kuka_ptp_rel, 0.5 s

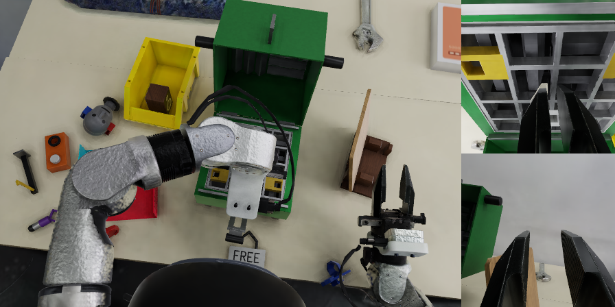R joints -13 -56 39 14 20 -68 -42, 294 -225 176, 84 9 53, 2 -99 15, 22. L joints -103 26 -85 21 18 -29 -70, 317 -10 89, 25 -2 -97, 8 100 0, 4. Camera 81 -3 683, 40 4 -92, 11 -99 0

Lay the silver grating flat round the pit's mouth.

R: GRIP(22.4)
L: PTP_REL {A1 -3.53, A2 3.15, A3 2.69, A4 -4.23, A5 -4.99, A6 0.67, A7 -5.25}
L: GRIP(74.2)
